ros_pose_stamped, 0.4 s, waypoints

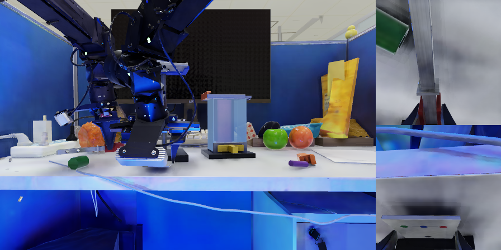R 408 45 23, 47 -6 -88, 11 99 0, 51. L 484 175 44, 3 -11 -99, 92 39 -1, 17. Camera -38 -13 99, 100 0 -2, 0 -100 -1
right_pose: {position: {x: 0.4082, y: 0.0446, z: 0.0230}, orientation: {x: 0.054, y: 0.968, z: -0.016, w: 0.246}}
right_gripper: {position: 0.0511}
left_pose: {position: {x: 0.4840, y: 0.1747, z: 0.0435}, orientation: {x: 0.551, y: 0.833, z: -0.035, w: 0.043}}
left_gripper: {position: 0.0170}

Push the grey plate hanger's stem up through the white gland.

right_pose: {position: {x: 0.4108, y: 0.0440, z: 0.0327}, orientation: {x: 0.060, y: 0.964, z: -0.013, w: 0.260}}
right_gripper: {position: 0.0410}
left_pose: {position: {x: 0.4841, y: 0.1747, z: 0.0439}, orientation: {x: 0.551, y: 0.833, z: -0.035, w: 0.043}}
left_gripper: {position: 0.0058}
